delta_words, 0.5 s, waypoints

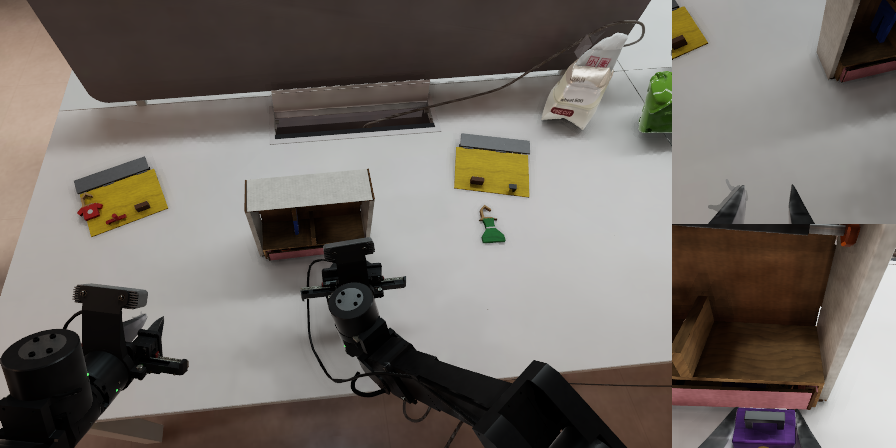R 18 686 336, -11 35 93, 99 0 11, 28. L -258 577 182, 12 62 78, 99 0 -15, 22. Camera 748, 0 86 51, 100 0 0

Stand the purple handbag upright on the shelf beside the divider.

R left 3 down 2 away 31 tipaway 0 close 12 L right 0 tipleft 1 open 1
